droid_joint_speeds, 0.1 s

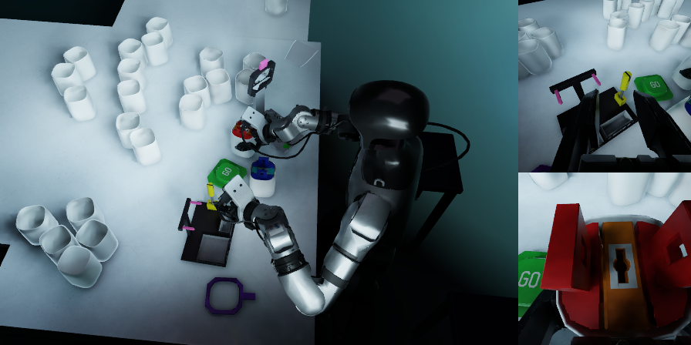R joints -36 -25 13 2 58 48 -41, 391 -152 59, 77 -5 -64, -7 -100 0, 72. L joints -26 59 -4 -36 -83 51 35, 332 127 174, 85 -30 -43, -34 -94 0, 36. Camera 58 608 1090, 20 -53 -83, -94 -35 0

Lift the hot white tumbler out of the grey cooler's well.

[-0.01, 0.00, -0.01, -0.02, 0.02, 0.03, -0.02, 0.26, 0.00, 0.00, 0.00, 0.00, 0.00, 0.00, 0.00, 0.54]
